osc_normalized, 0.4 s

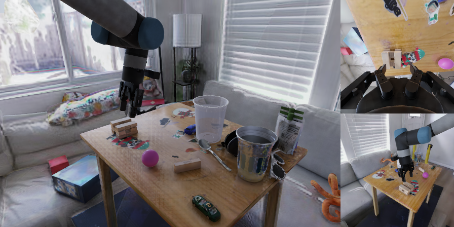R 527 169 92, -26 4 -97, -18 -98 0, 72. Camera 126 -455 388, 65 66 -39, 71 -71 -2

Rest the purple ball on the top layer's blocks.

[-0.036, -0.264, -0.010, -0.011, -0.078, -0.102, -0.68]
